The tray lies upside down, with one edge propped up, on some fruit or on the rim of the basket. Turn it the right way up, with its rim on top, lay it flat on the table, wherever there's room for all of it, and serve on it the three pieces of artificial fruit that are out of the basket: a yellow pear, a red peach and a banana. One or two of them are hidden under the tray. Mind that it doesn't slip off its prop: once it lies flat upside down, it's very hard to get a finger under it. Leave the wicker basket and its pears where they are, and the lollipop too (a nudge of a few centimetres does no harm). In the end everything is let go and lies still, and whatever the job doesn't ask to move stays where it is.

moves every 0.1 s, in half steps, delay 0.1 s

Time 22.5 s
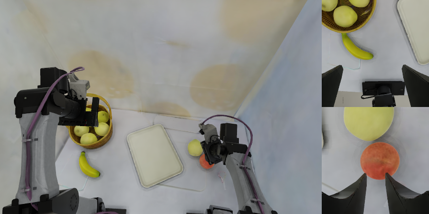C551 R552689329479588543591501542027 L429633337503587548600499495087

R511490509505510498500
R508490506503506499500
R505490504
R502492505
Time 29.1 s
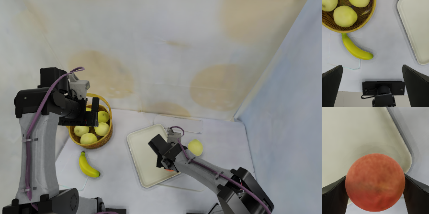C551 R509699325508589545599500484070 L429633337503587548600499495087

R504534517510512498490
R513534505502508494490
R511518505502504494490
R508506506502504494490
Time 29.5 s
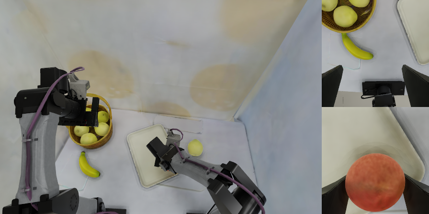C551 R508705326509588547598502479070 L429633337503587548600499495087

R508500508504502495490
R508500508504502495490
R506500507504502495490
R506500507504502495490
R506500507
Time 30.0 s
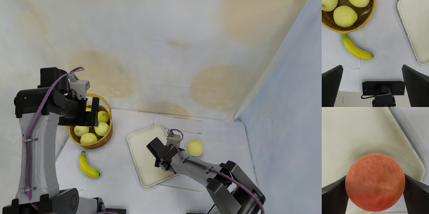C551 R508705327509588547598501478070 L429633337503587548600499495087

R502498505
R501498503
hold
hold
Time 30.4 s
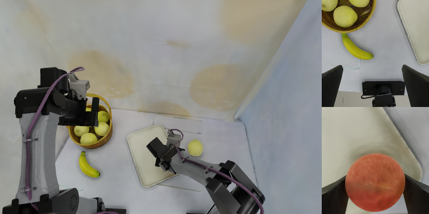C551 R509705327511587549597500477070 L429633337503587548600499495087

hold
R497500501500500500518
R497500501500500500518
R497498501500500500515
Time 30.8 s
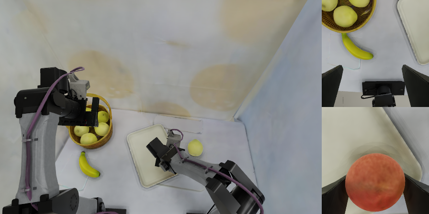C551 R509705327511587549597500477077 L429633337503587548600499495087

hold
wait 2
R492466508503500503500
R487436516504500506500
R483408519508500508500
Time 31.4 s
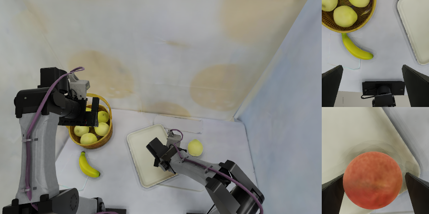C551 R509704326513587547597498477085 L429633337503587548600499495087

R483388519511500511500
R499396528506500511500
R513412540500502511500
R550444551486502507500
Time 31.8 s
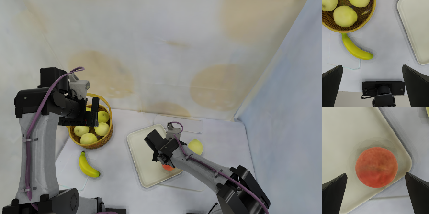C551 R509691329513587547597499477085 L429633337503587548600499495087

R578468557475500502500
R595476549468494504500
R599476538465490507500
R590472534469486513500
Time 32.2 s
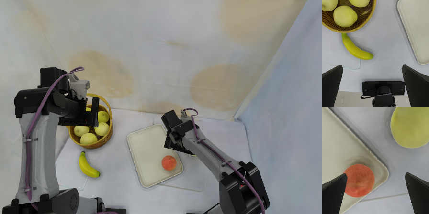C551 R524685337516593534595494469085 L429633337503587548600499495087

R579472540475484518500
R561488535479482519500
R550502530483482519500
R525520519489484517500
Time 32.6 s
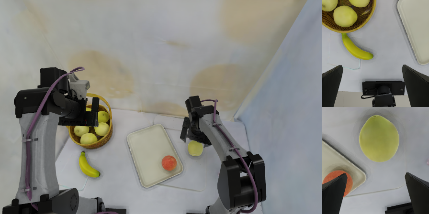C551 R540683343512597520595495470085 L429633337503587548600499495087

R506532511495486513500
R495524507498490510500
R495516496496494509500
R498514488493496506500
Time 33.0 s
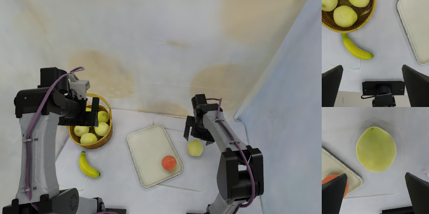C551 R542685347507598519597498474085 L429633337503587548600499495087

R500514489493496506500
R500514489493496506500
R500512489495496507500
R499510491496498505500
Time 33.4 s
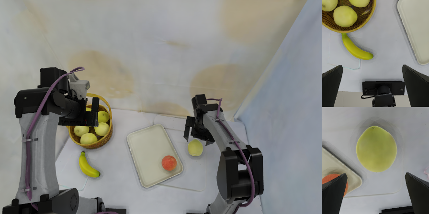C551 R542686346506598518597499475085 L429633337503587548600499495087

R498506495
hold
hold
hold
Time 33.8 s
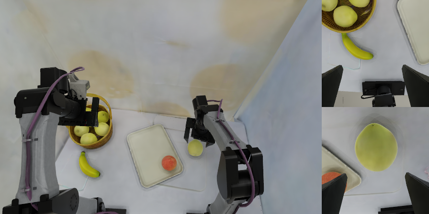C551 R542687345504599516597500476085 L429633337503587548600499495087

hold
R501522503
R501544503
R503564497
R503574493
R503566493
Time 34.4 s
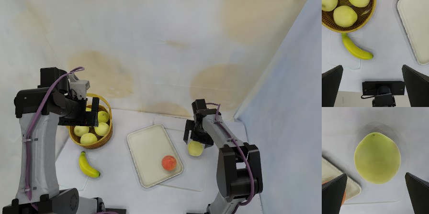C551 R542695346504598518597500476085 L429633337503587548600499495087

R500556494
R500540496
R499530497
R501516498
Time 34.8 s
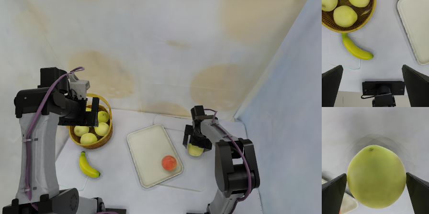C551 R542704346504598517597500476085 L429633337503587548600499495087

R500508500
hold
hold
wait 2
R501500498500500500460
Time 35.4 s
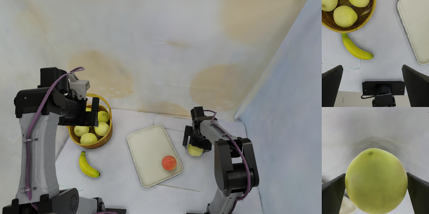C551 R542706345504598517597500476085 L429633337503587548600499495087

R500500500500500500460
R500500500500500500460
R500500500500500500460
R500500500500500500460
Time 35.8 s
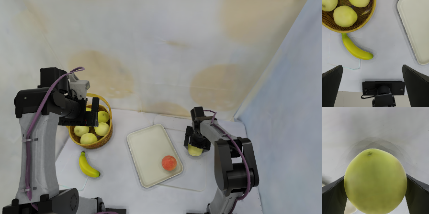C551 R542706345504599517597500476073 L429633337503587548600499495087

R499468508504500502490
R497438518506500500490
R482424527508500501490
R465418542514500502490
R431434545514500502490
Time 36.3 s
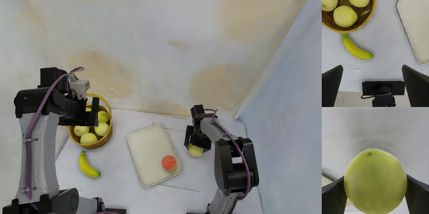C551 R542701345505599513597499476073 L429633337503587548600499495087

R401452539508500501490
R374456540508500501490
R366456545506504500490
R366460539508508501490
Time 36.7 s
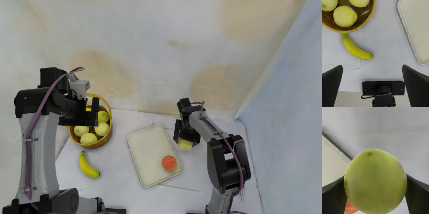C551 R526695349503599514598500481073 L429633337503587548600499495087

R369468532510510502490
R385486521509510499490
R398498516505510498490
R428518515505510498490
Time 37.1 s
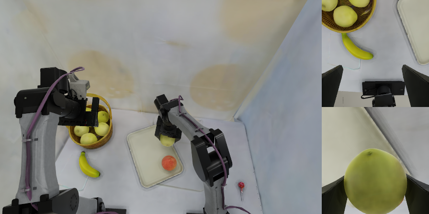C551 R505693352501599515598501482073 L429633337503587548600499495087

R451532514505510498490
R475538513505510498490
R486542513507508499490
R496536505504504495490
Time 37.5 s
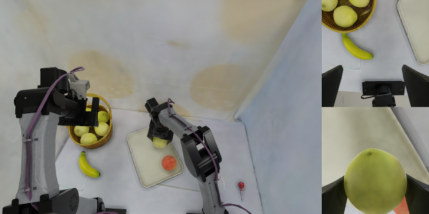C551 R497700354501599515598502479073 L429633337503587548600499495087

R500532496500502494490
R499520497
R499510497
R498504499
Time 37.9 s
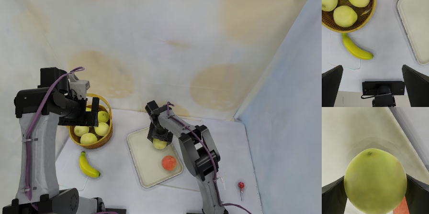C551 R497704354502599515598501478073 L429633337503587548600499495087

hold
hold
hold
hold
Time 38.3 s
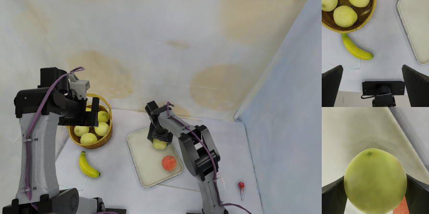C551 R497704354503599515598501478073 L429633337503587548600499495087

hold
hold
hold
hold
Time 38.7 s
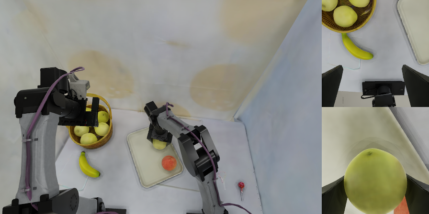C551 R497705354504599516597500477073 L429633337503587548600499495087

hold
hold
R498498499500500500515 L489518495502490501478
R498498499500500500515 L478538491502478501478
R495466507503500503513 L459568478505460504488
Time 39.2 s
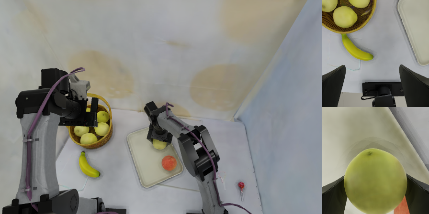C551 R497705354504599516597500477079 L429635338503587548600499496072

R492434514507500505500 L442584467508444506500
R493398517508500506500 L433602454512434507500
R491370520510500507500 L428614450513428505500
R526378511508500508500 L429618448513426505500
